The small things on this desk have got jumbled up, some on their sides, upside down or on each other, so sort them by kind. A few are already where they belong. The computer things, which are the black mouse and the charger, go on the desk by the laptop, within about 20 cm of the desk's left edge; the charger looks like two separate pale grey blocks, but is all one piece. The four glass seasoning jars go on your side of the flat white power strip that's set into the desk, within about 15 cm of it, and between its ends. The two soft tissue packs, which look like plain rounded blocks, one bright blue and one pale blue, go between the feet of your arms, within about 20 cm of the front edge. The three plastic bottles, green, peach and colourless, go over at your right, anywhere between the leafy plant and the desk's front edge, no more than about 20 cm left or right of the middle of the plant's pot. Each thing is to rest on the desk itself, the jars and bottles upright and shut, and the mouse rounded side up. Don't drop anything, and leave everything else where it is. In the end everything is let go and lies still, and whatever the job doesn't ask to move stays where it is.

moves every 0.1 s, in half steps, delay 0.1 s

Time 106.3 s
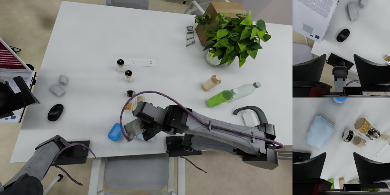C567 R524651281472595512453475585087 L399627286479592533585501553086

R476478570523410470500
R472480568521408470500
R475496562514408469500
R480512558511406467500
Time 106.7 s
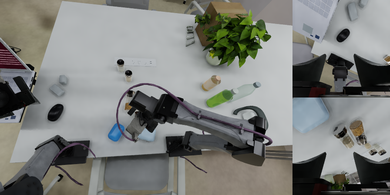C567 R521648292482598512419479555087 L399627286479592533585501553086

R476506558509416470500
R469492561508428476500
R473516544505450484500
R487554525500466488500
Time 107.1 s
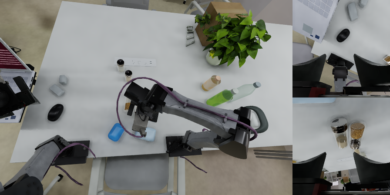C567 R518650301493599510403491521087 L399627286479592533585501553086

R499554509499480490500
R513540498496490488500
R510518499497494493500
R506512501
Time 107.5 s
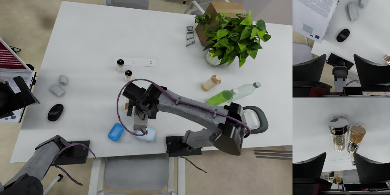C567 R516655303494599510401493510087 L399627286479592533585501553086

R506512501
R507512500
R506510501
R504508500
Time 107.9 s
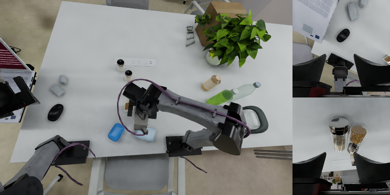C567 R517656303495599510401494509087 L399627286479592533585501553086

R503504499
hold
hold
hold
R499526497500500500482
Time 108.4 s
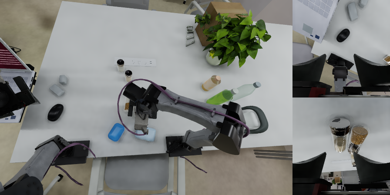C567 R517657303496599510401495509087 L399627286479592533585501553086

R499550494502498501482
R503556492501498498489
R506548490
R501528494
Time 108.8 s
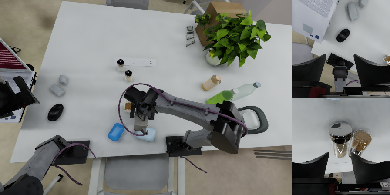C567 R517664303495599510401494509069 L399627286479592533585501553086

R500516496499500497500
R499506497
hold
R496498500
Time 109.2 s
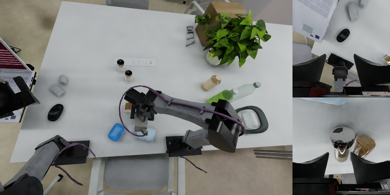C567 R518667303497600509400496509069 L399627286479592533585501553086

R496498500
R496498500
R496498500
R496498500
R497498498
R496498500
R496498500
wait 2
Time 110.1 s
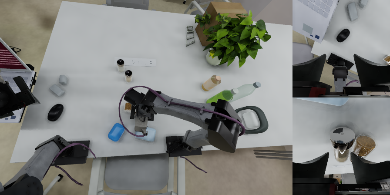C567 R518667303497599510400496509069 L399627286479592533585501553086

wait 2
R497508501499502502500
R499518502
R502522504499504502500
R509522505
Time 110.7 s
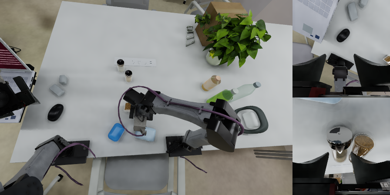C567 R516668304494599511401493510069 L399627286479592533585501553086

R513524506
R512522507
R514522508
R516520508
